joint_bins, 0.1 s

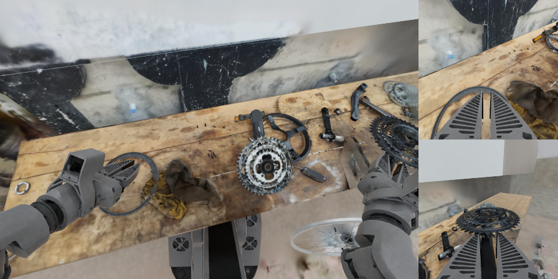R joints -127 7 0 -150 9 -32 -45, 383 -450 145, 65 -68 -34, -72 -70 0, 33. L joints 130 52 -36 -147 -76 60 16, 400 262 86, 63 -24 -74, -35 -94 1, 15. Camera 211 56 608, 46 -3 -89, -2 -100 2

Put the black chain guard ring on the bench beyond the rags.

128 128 128 128 128 128 128 0 135 130 119 135 141 123 107 54
